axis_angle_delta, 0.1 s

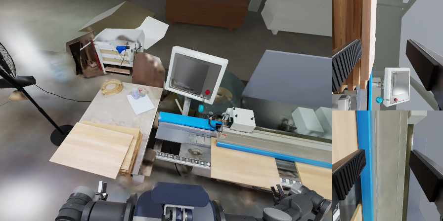R 280 -678 170, 99 11 4, -4 0 100, 58. L 204 451 159, 97 21 9, -11 6 99, 59. Camera -54 42 1288, 63 3 -78, 8 -100 2

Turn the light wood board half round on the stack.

right position: -0.2 0.1 -0.4; rotation: -0.07 0.78 0.62 0.4; gripper: 6.0
left position: 0.0 -2.5 -1.6; rotation: 0.09 0.21 0.97 11.1; gripper: 6.0
